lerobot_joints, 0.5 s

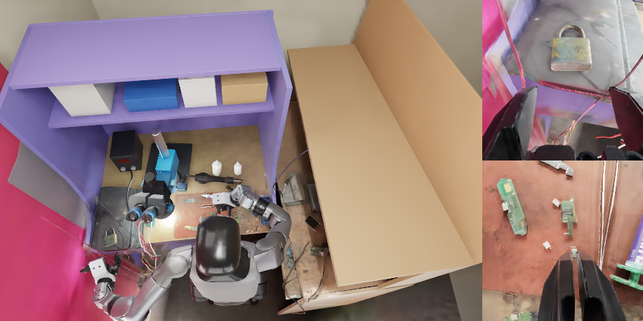R joints -57 -25 54 2 5 48 59, 255 22 30, -7 48 -87, 99 14 -1, 3. L joints 54 48 21 28 -74 -28 -44, 53 449 64, 87 23 -44, 26 -97 1, 57. Camera -181 -48 1204, 50 -1 -87, -1 -100 0
{"right_j1.pos": -56.9, "right_j2.pos": -25.3, "right_j3.pos": 53.6, "right_j4.pos": 2.2, "right_j5.pos": 4.7, "right_j6.pos": 47.6, "right_j7.pos": 59.4, "right_grip.pos": 4, "left_j1.pos": 53.8, "left_j2.pos": 47.8, "left_j3.pos": 21.1, "left_j4.pos": 28.4, "left_j5.pos": -73.9, "left_j6.pos": -28.2, "left_j7.pos": -43.9, "left_grip.pos": 70}

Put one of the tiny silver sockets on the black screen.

{"right_j1.pos": -44.0, "right_j2.pos": -40.3, "right_j3.pos": 41.7, "right_j4.pos": -16.2, "right_j5.pos": 8.8, "right_j6.pos": 55.4, "right_j7.pos": 56.8, "right_grip.pos": 1, "left_j1.pos": 53.8, "left_j2.pos": 47.8, "left_j3.pos": 21.1, "left_j4.pos": 28.4, "left_j5.pos": -73.9, "left_j6.pos": -28.2, "left_j7.pos": -43.9, "left_grip.pos": 71}
